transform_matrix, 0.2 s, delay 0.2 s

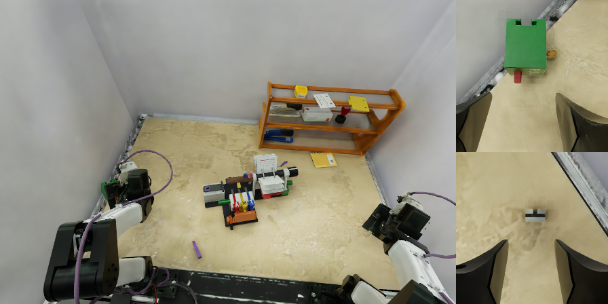R 227 -456 60, 58 -40 -71, -58 -82 -2, 55. L 256 469 65, 42 78 -46, 69 -60 -41, 77. Camera -83 53 819, 62 4 -79, 8 -100 2
right matrix: 0.571 -0.576 0.585 0.227 -0.417 -0.817 -0.398 -0.456 0.708 -0.017 -0.707 0.060; gripper: 0.055
left matrix: 0.598 0.685 0.416 0.256 0.147 -0.604 0.784 0.469 0.788 -0.407 -0.461 0.065; gripper: 0.077

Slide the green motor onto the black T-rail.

right matrix: 0.571 -0.589 0.571 0.223 -0.416 -0.808 -0.417 -0.458 0.707 0.001 -0.707 0.058
left matrix: 0.598 0.686 0.414 0.256 0.147 -0.602 0.785 0.469 0.788 -0.409 -0.460 0.065
